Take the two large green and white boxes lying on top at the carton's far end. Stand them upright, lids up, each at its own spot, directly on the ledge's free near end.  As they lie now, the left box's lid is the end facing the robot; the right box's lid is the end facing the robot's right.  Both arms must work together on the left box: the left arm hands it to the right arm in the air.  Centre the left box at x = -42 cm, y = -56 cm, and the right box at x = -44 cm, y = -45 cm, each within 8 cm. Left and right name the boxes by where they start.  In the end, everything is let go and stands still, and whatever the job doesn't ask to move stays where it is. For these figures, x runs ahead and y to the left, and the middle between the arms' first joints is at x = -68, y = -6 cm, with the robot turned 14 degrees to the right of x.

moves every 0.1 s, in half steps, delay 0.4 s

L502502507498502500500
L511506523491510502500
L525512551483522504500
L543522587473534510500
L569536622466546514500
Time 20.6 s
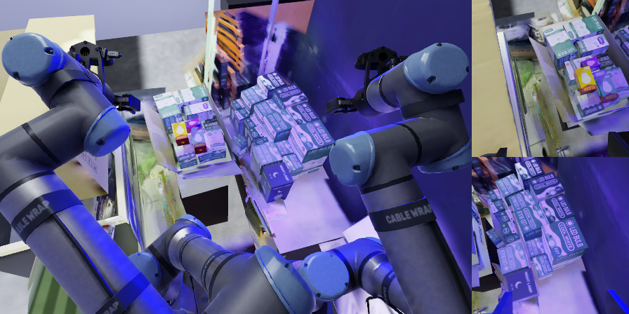C556 R577630374501586551600498501087 L424630373496587550600503502088

L598552649460554519500
L628568667461560526500
L649576666462558528500
L653576648469554527500
L632564616478542523500
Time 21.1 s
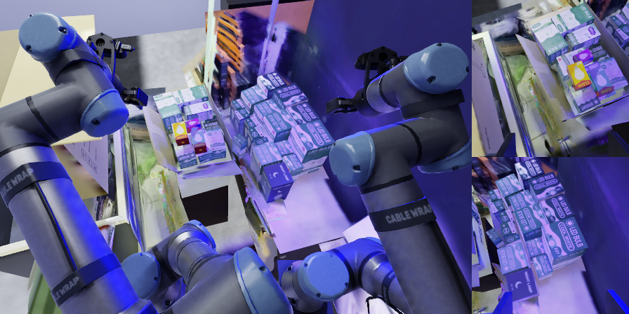C556 R577630374501586551600498501087 L427632379499590543600505492088

L595546576486528517500
L559528545493516511500
L531514524497508505500
L516506512
L507502506
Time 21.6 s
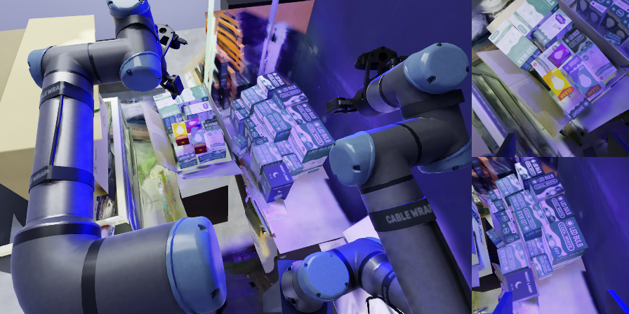C556 R577630374501586551600498501087 L448643404497597524591513460088

L503500503
hold
hold
hold
hold
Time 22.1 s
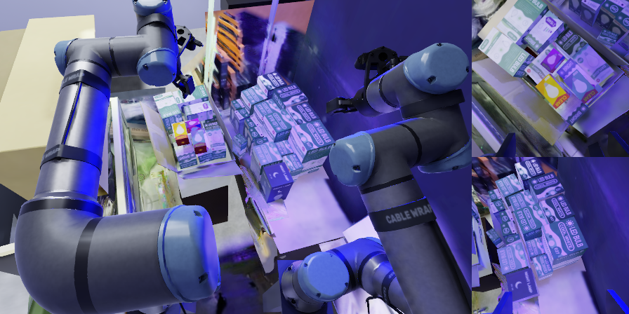C556 R577630374501586551600498501087 L453645408495597522588515455088

L496500507
L494504525497504503500
L489512553492510506500
L485522587487518511500
L481538623482526514500
L479556655477532517500
L477580682473538520500
L478606701470544522500
L482636712466548523500
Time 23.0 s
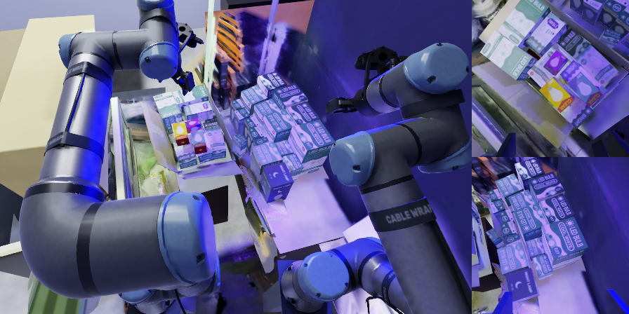C556 R577630374501586551600498501087 L452646414493598520586516452088

L487614664473538516500
L492636663471540518500
L496656660471542518500
L499684664467546519500
L504706662467548519500
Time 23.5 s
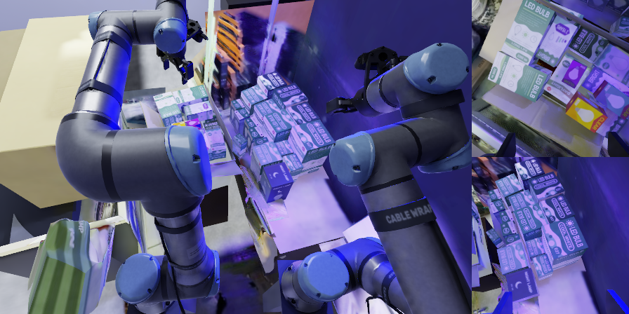C556 R577630374501586551600498501087 L449658441486599509573516434088

L504666620474536514500
L508668605474534512500
L507664588475532510500
L510662579475532510500
L509648564477528509500
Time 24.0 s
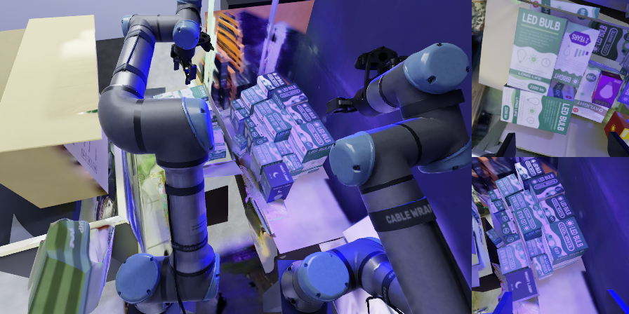C556 R577630374501586551600498501087 L448679463478598499557512419088

L508618545482522508500
L506580528488514505500
L503548515493508502500
L501526506496504501500
L500514502
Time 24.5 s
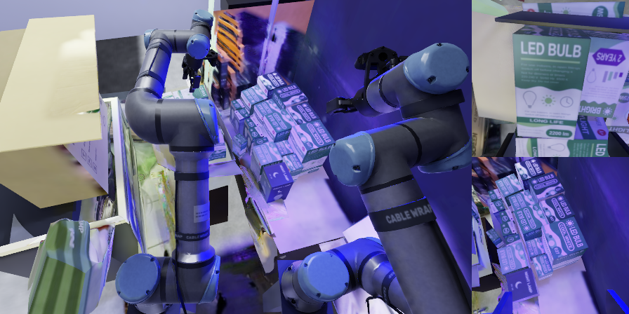C556 R577630374501586551600498501087 L449704478471595491541504409088

L500506500
L500504500
hold
hold
L498510501500502500500
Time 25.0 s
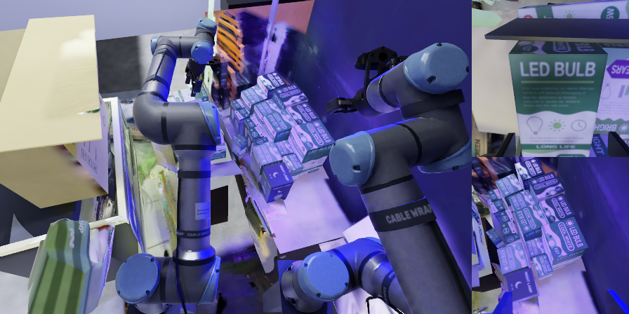C556 R577630374501586551600498501087 L450713482468594488536500407088

L497516505
L497520505
L497526503
L498526501
L498526501
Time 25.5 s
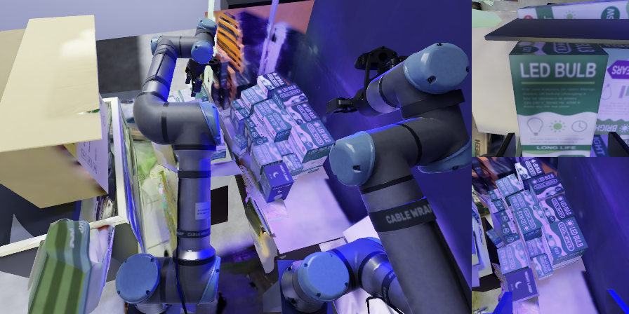C556 R577630374501586551600498501087 L450713482468594488536500407088

L498526500
L498524500
L498522500
L499520498
L499520498
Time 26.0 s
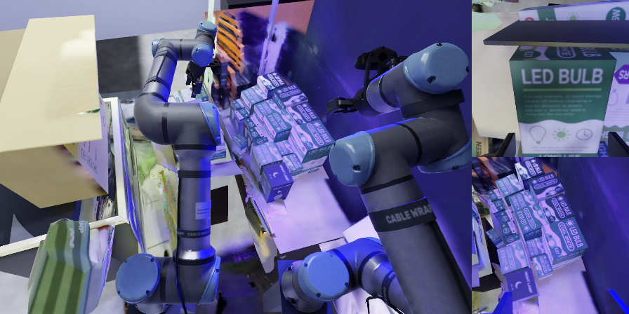C556 R577630374501586551600498501087 L450716483468594488535500406088

L499518498
L499516498
L499514498
L498514500
L498512500
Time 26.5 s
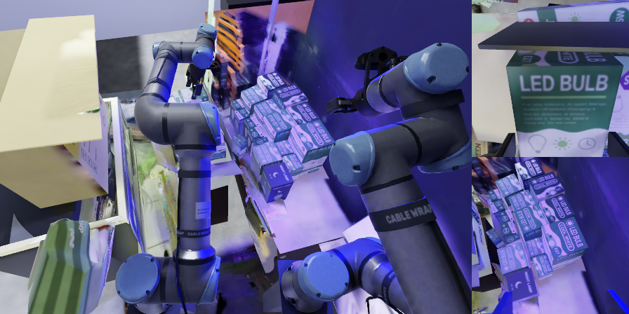C556 R577630374501586551600498501087 L450719483468594488535500406088

L498512500
L499512498
L499512498
L499512498
L499512498
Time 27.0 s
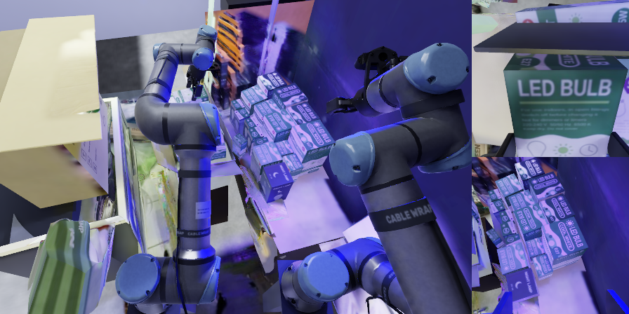C556 R577630374501586551600498501087 L450721483468594488535500406088

L499512498
L499512498
L499512498
L499512498
L499510498
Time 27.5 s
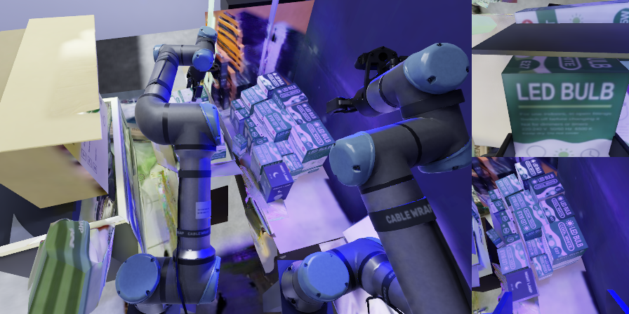C556 R577630374501586551600498501087 L450722483468594488535500406088

L497508497
L496506499498502500460
L498504500498502500460
L498504500500502500460
hold
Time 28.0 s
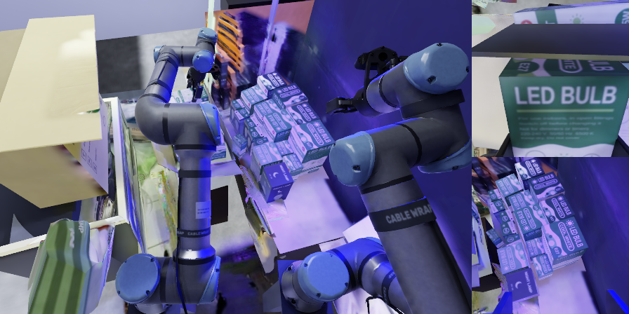C556 R577630374501586551600498501087 L450723483468594488535500406088

L499504498500500500460
L499502498500500500460
L499502498500500500460
hold
hold
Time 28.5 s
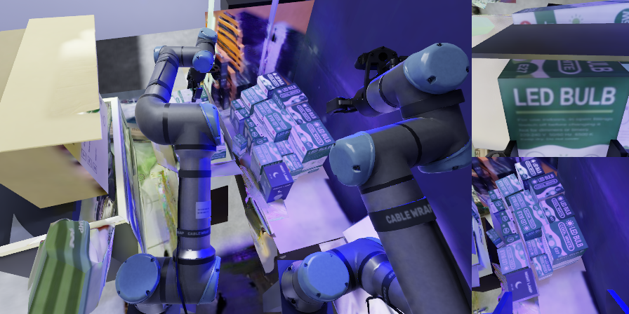C556 R577630374501586551600498501087 L450724483468594488534500406079

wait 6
L499456498
L499414498
L501372496
L501338496
L521332472505498487490
L540336446512498476490
L539376448512498476490
L555392425516496467490
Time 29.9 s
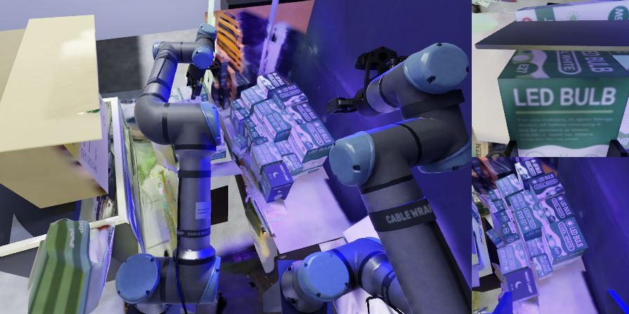C556 R577630374501586551600498501087 L450717483468594488534500406079

L570402408519496457490
L585400389522496450490
L594396375526496443490
L575418401521496456490
L579418396521496454490
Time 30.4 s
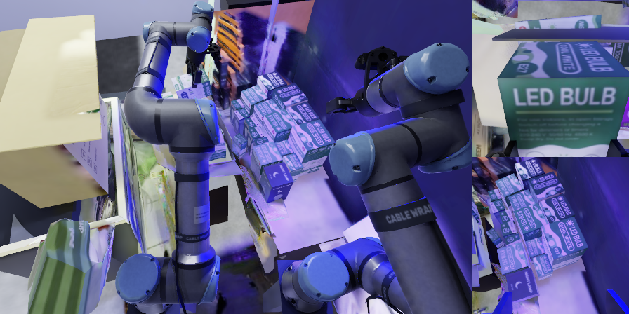C556 R577630374501586551600498501087 L455696477478597492535501406079

L582416392522496452490
L590408382525496446490
L573424404521496458490
L576420399521496454490
L579416394524496452490
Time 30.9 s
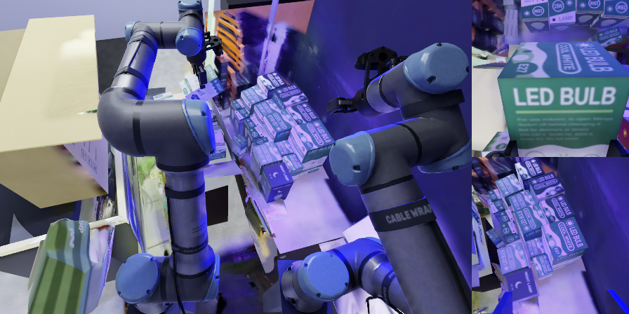C556 R577630374501586551600498501087 L466683462500600502537502407079

L588406381525494446490
L573424404521496458490
L576420399521496456490
L581416394522496452490
L590406382525496446490
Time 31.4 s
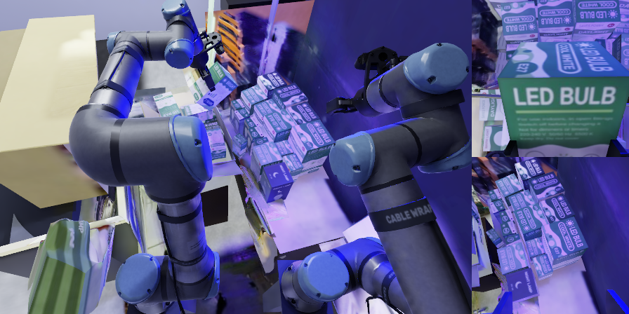C556 R577630374501586551600498501087 L480670445527595515540503408079

L597398371526494443490
L576420399521496456490
L552444428514498468490
L529468458509498482490
L514484477504500491490
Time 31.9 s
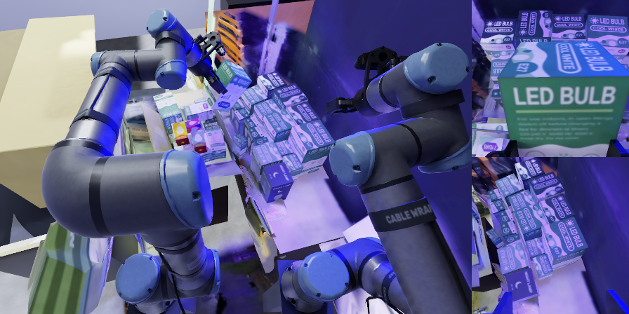C556 R577630374501586551600498501087 L492658430549583526543503410079

L507492489
L501494494
L501496496
hold
hold
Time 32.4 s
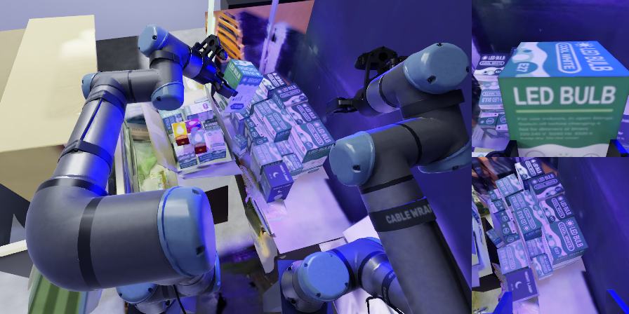C556 R577630374501586551600498501087 L500650419561572533545503411079

hold
L502502499
L508508500
L518518500
L530530503504498501490
L545544503
L559558502506498501490
L574568499506498501490
L588578494506498499490
L600586487508498500490
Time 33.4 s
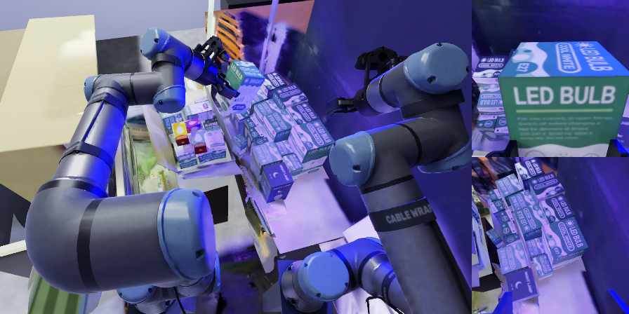C556 R577630374501586551600498501087 L501650419561572533545503411079

L610592477509498498490
L620596465511498497490
L627596452512498495490
L632596437513498491490
L636592424513498489490
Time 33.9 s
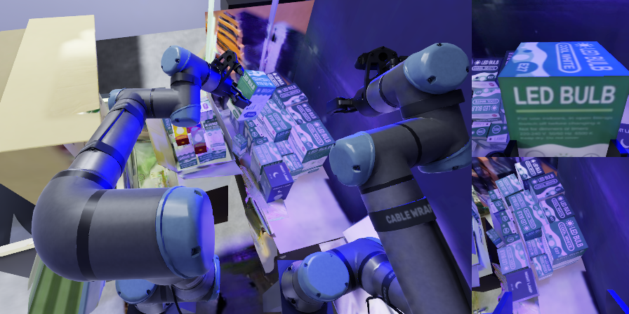C556 R577630374501586551600498501087 L511659419561571536546506411079

L636588407513498487490
L634582390512498484490
L627576376513498480490
L620566362511498478490
L610558352510498476490
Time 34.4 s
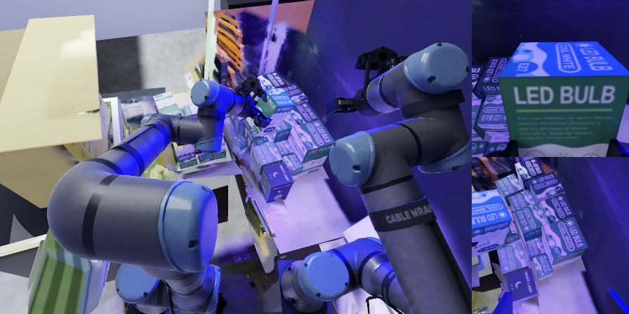C556 R577630374501586551600498501087 L530673413562567541547510412079

L600548341510498474490
L587538336509500473490
L576528331507500473490
L561520332505500472490
L550512335505502472490
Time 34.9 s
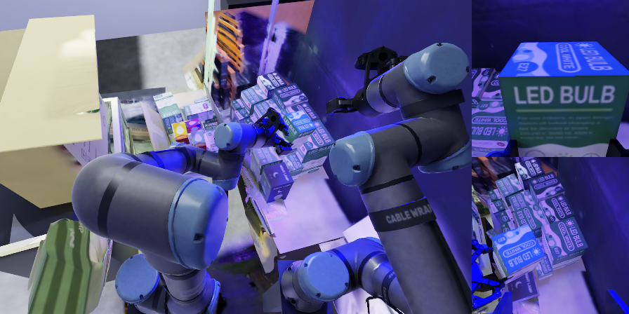C556 R577630374501586551600498501087 L549685396567558546549512413079

L538506343503502472490
L527500352502502474490
L518496365502502476490
L511494379501502478490
L506492399501502480490
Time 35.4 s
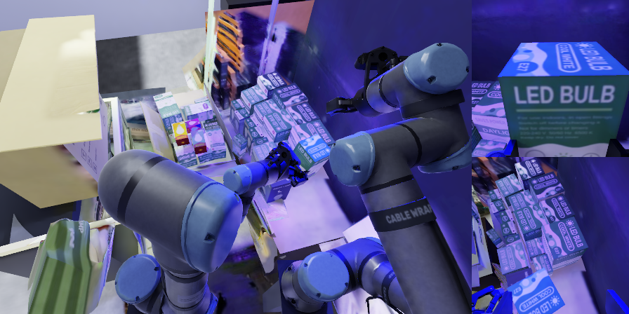C556 R577630374501586551600498501087 L562689371575546548550508414079

L503492418500502484490
L500494440499502487490
L499496463499502494490
L499500479
L498500489
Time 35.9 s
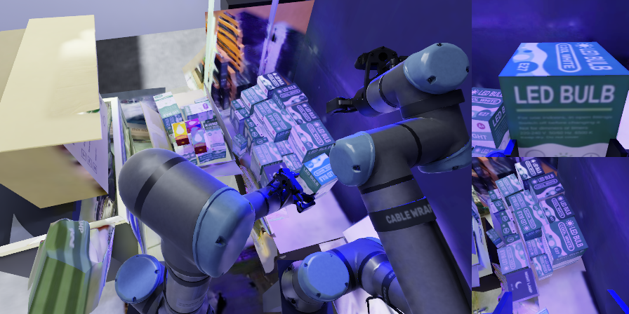C556 R577630374501586551600498501087 L565689349581535547550502413079

L499502494
hold
hold
hold
hold
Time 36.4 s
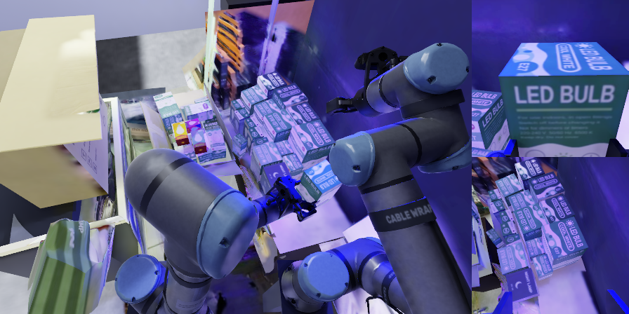C556 R577630374501586551600498501087 L565688344583532547549500413079

hold
L503506503
L511518513
L521538526
L533564541
L543596552
L550628557
L552660558
L549690553
L543714543
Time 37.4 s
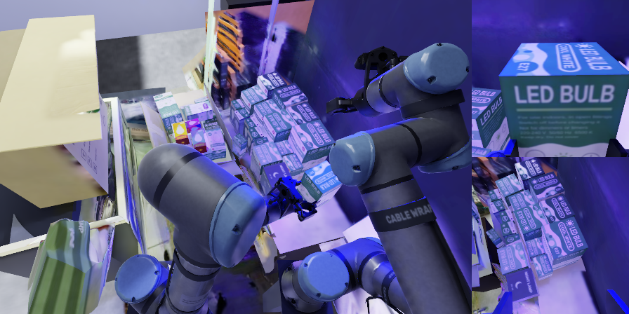C556 R577630374501586551600498501087 L567692346583532547549500413078

L532732528
L518740512
L503738495
L492724482
L484700471
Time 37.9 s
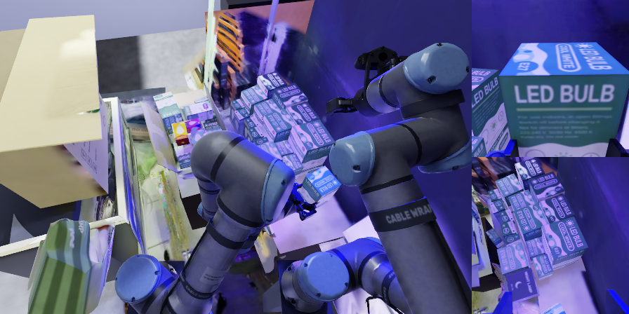C556 R577630374501586551600498501087 L575717354583532547549500413078

L481666469
L482622473
L486580480
L493546488
L495524495
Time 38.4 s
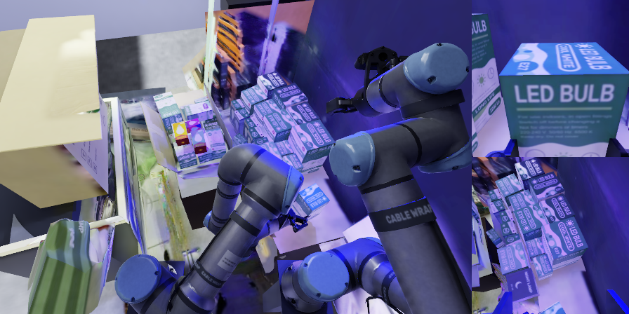C556 R577630374501586551600498501087 L576751354583532547549500413078

L499510498
L500504500
hold
hold
hold
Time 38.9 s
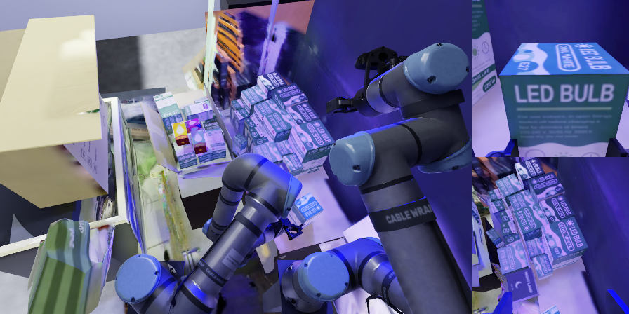C556 R577630374501586551600498501087 L574763351583532547549500413078

L500502502
L500504502
L500506500
L500506500
L500508500
L500506500
L500506500
L500506500
L500506500
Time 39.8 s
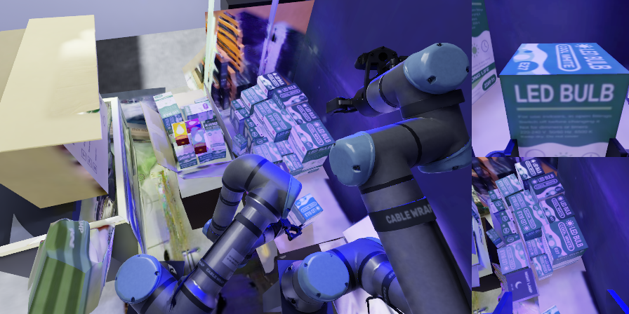C556 R577630374501586551600498501087 L574764351583532547549500413078

L500508500
L500508500
L500506500
L500506500
L500506500
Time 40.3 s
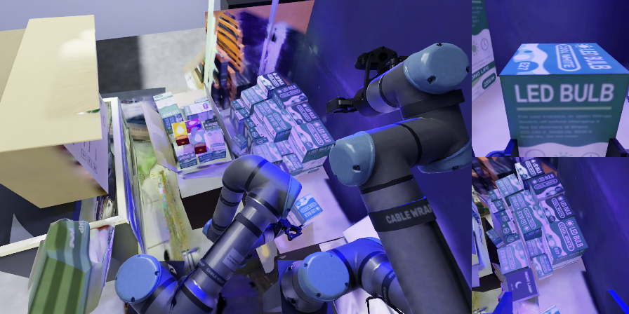C556 R577630374501586551600498501087 L574765351583532547549500413078

L500508500
L500500500
hold
L498498500
L498496500
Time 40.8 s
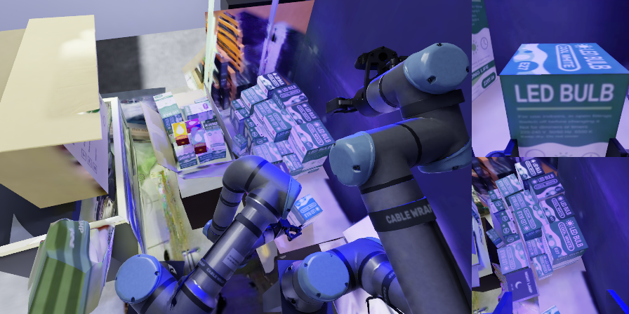C556 R577630374501586551600498501087 L574766351583531547549501413078

L498494500
L498494500
L498494500
L500494500
L500496500
L500496500
L500496502
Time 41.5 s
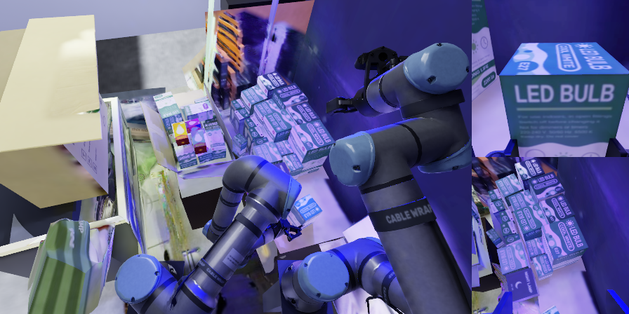C556 R577630374501586551600498501087 L574766350583532547549500413078

L500496502500500498514
L500496502500500498510
L500496502500500498510
L500498500500500500510
L500498500500500500508
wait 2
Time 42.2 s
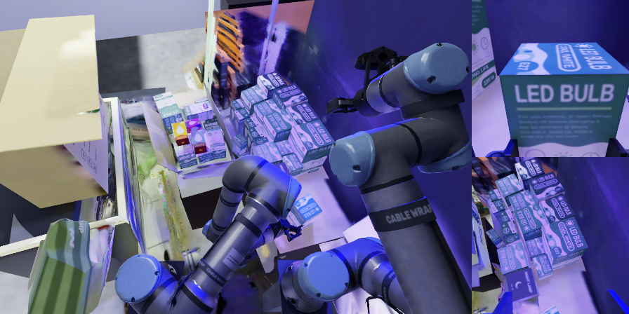C556 R577630374501586551600498501087 L573765350583532547549500413079

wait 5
L482482491
L463464481
L451430474
L445402470
L447368471
L451344472
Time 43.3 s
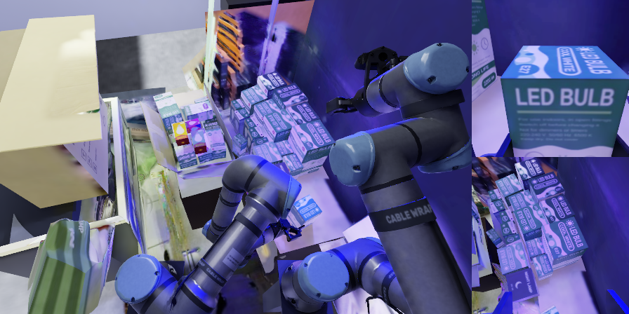C556 R577630374501586551600498501087 L573764350583532547549500413088

L452326484498498501500
L465364492
L465360502493496502500
L461370534482490506500
L455368565473482508500
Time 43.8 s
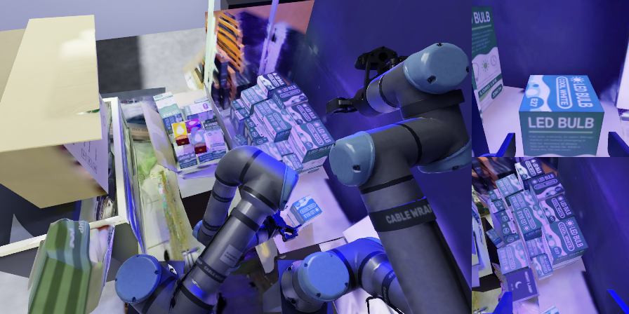C556 R577630374501586551600498501087 L566752346583532547549500413088

L449376599462476511500
L448386621454470513500
L445394635449468514500
L445400643447466516500
L457424609460472513500
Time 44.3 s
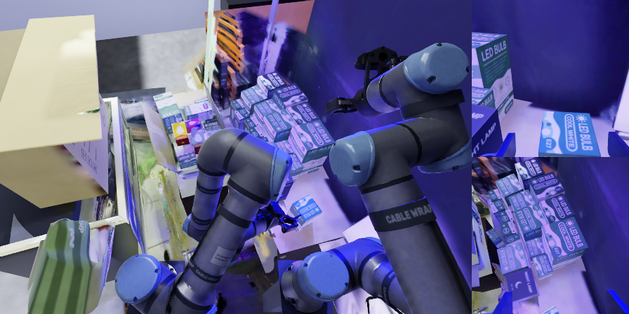C556 R577630374501586551600498501087 L561730348581535547552497414088

L456424613460472513500
L455424617457472514500
L454416629453470515500
L450410640449466516500
L448404646447466516500
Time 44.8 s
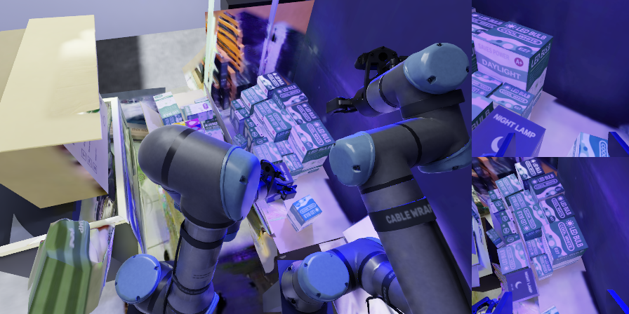C556 R577630374501586551600498501087 L553713368569554548566481427088

L459424611460472513500
L458422613460472513500
L457420617458472512500
L454414629453470515500
L452406641449468516500
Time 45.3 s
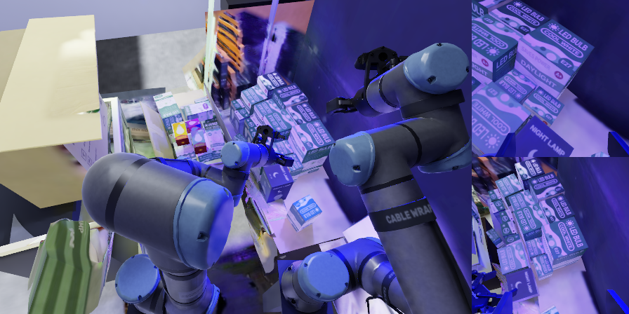C556 R577630374501586551600498501087 L546701388557570543578471445088

L461426610460474513500
L459426611458472512500
L458426615457472514500
L454418629453470515500
L452412641449466516500
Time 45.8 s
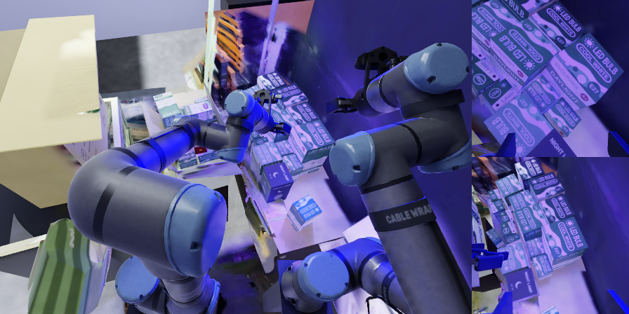C556 R577630374501586551600498501087 L540689406545583533587467464088

L450408646447466516500
L461430612460472513500
L458430613460472513500
L458428615457472514500
L467444593467478510500
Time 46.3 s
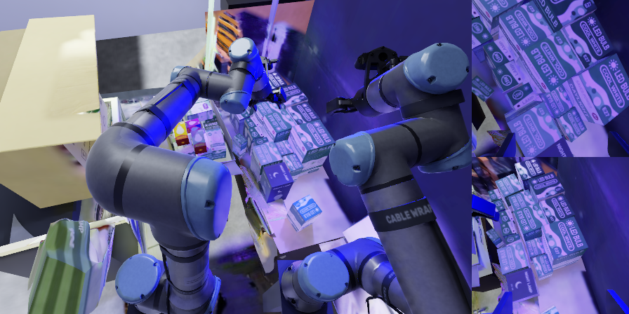C556 R577630374501586551600498501087 L534677424535592518594468486088

L476460566475484508500
L485480537485490504500
L491492520493496502500
L495498511
L498502508
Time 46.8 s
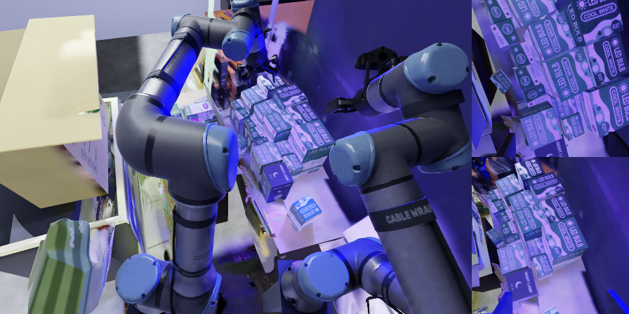C556 R577630374501586551600498501087 L528666442527596502596473506088

L499502506
L499504504
L499504504
L500504502
hold
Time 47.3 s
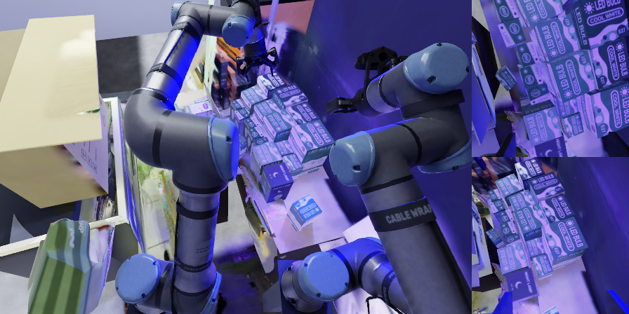C556 R577630374501586551600498501087 L526664445525597498596475510088

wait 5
L458524527493496502500
L349580581481484512500
L196654634462472520500
L215642622467474519500
L270612591474480514500
L181652583462474513500
L252618557470480511500
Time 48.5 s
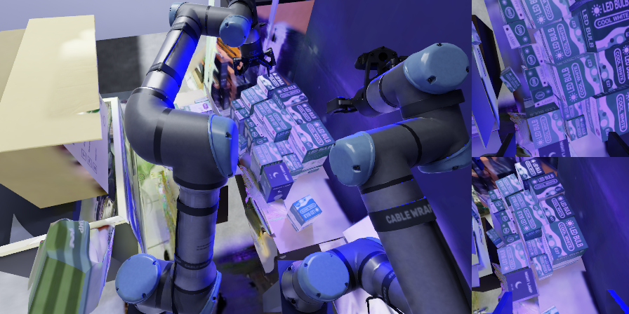C556 R577630374501586551600498501087 L524666447524597497596476511088

L301594540475484508500
L212636527465478508500
L272606515472482506500
L317584509479486503500
L268608491471482501500
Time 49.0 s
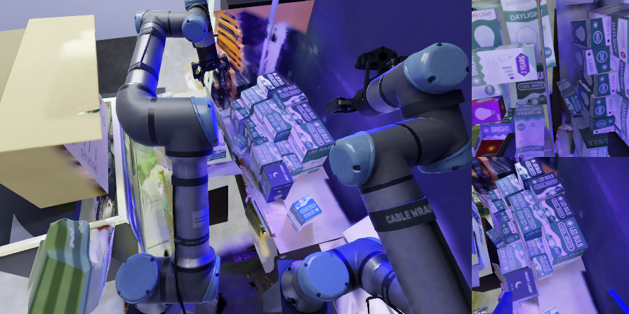C556 R577630374501586551600498501087 L482687464517597483596488527088

L278604481473484502500
L317584482477486501500
L372558484484492500500
L429532489490496500500
L465514493
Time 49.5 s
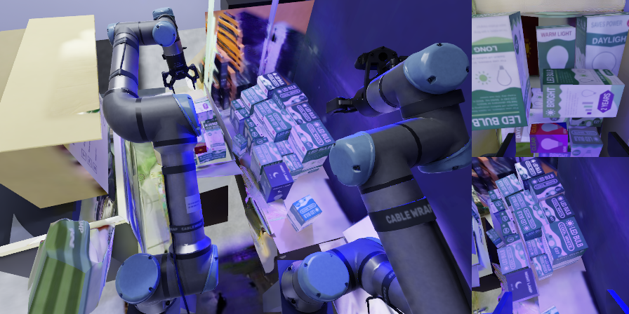C556 R577630374501586551600498501087 L445705467516594469593496538088

L484506498
L494500501
L498498500
hold
hold
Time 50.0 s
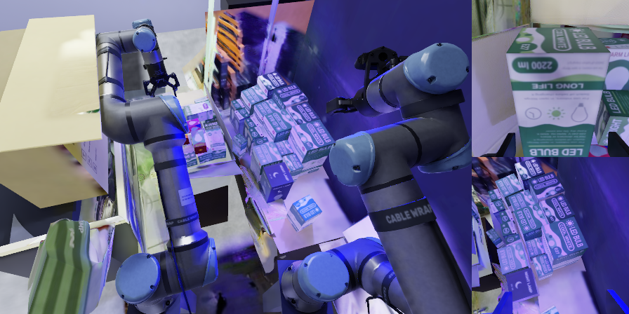C556 R577630374501586551600498501087 L426714465518591462591500542088

hold
L498506500
L498516500502502500500
L498516500
L500520502
L500518502
L500518502
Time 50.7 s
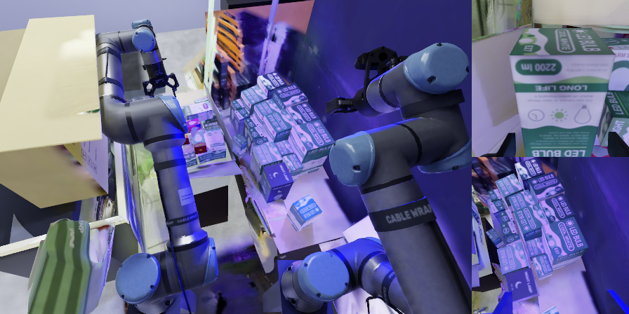C556 R577630374501586551600498501087 L426714465518591462591500542088

L500518502
L500518500
L500516500
L500516500
L500514500
